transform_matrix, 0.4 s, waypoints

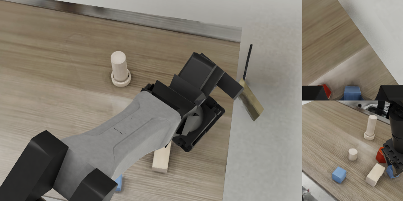R 265 -134 21, 34 -24 -91, -56 -83 1, 26. Camera -18 -127 827, 39 8 -92, 19 -98 0
matrix: 0.756 -0.562 0.336 0.265 -0.511 -0.827 -0.235 -0.134 0.410 0.006 -0.912 0.021; gripper: 0.026

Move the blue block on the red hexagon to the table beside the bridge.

matrix: 0.758 -0.562 0.330 0.265 -0.513 -0.827 -0.230 -0.133 0.403 0.005 -0.915 0.021; gripper: 0.047
